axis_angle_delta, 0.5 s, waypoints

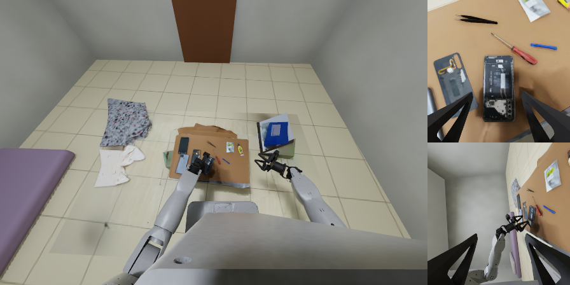R 426 -219 240, 50 87 -6, -11 -1 -99, 88. L 446 131 54, 43 -25 -86, -50 -87 0, 89. Base. Camera 160 61 958, 47 0 -89, 0 -100 0

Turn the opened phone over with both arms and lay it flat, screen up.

right position: 0.1 0.0 0.1; gripper: 9.0
left position: 0.6 -0.6 -2.5; rotation: 0.05 -0.21 -0.98 0.7
base: 0.0 0.0 0.0
